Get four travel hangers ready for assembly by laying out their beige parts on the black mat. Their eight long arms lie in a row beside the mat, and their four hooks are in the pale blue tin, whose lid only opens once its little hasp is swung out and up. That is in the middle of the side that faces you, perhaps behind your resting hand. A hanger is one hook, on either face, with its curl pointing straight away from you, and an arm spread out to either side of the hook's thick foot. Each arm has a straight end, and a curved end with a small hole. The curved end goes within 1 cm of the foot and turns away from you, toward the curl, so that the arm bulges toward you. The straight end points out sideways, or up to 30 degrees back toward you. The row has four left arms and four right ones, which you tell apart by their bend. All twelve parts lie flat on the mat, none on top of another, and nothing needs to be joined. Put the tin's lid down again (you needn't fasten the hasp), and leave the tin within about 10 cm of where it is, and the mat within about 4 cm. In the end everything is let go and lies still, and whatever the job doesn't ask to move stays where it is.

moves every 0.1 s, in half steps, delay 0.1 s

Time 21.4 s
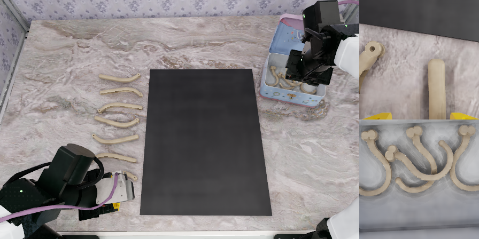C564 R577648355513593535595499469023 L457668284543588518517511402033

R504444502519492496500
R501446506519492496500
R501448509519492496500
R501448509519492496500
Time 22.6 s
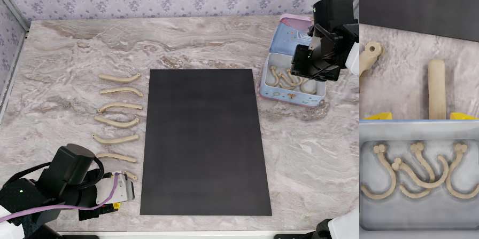C564 R577641355512589543596500472023 L457668284543588518517511402033

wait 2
R500504504499494498500
R502508511498490497500
R504518523499476494500
R506528534500464493500
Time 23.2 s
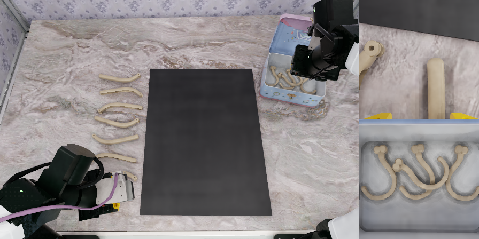C564 R578641355512589544597499475023 L457668284543588517517511402033

R507540543500454493500
R503548547499448491500
R499552549499442491500
R495550550500440493500
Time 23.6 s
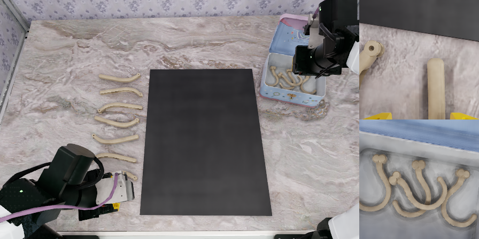C564 R580644361509588547600494493023 L457668284543588517517511402033

R496546551503440493500
R496538551506442494500
R494526548508450498500
R492516545509460499500
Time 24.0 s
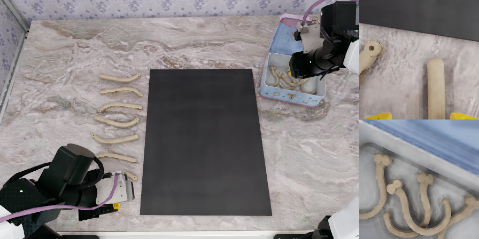C564 R581653366500588547597489521023 L457668284543588517517511402033

R489502537508472502500
R491496531507482503500
R492494526505488504500
R495498522505492504500
